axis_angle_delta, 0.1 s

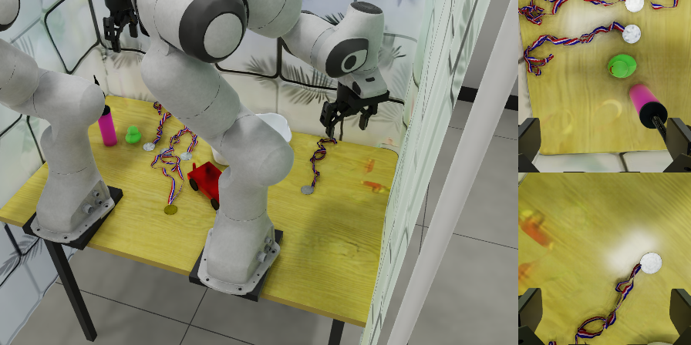R 272 -408 217, 0 1 -100, -65 76 0, 85. L 329 231 315, -2 2 -100, -100 1 2, 85. Camera -766 -518 1025, 69 23 -68, 32 -95 1

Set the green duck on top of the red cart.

right position: 0.1 0.0 -0.1; rotation: 0.25 0.77 -0.59 0.3; gripper: 8.5
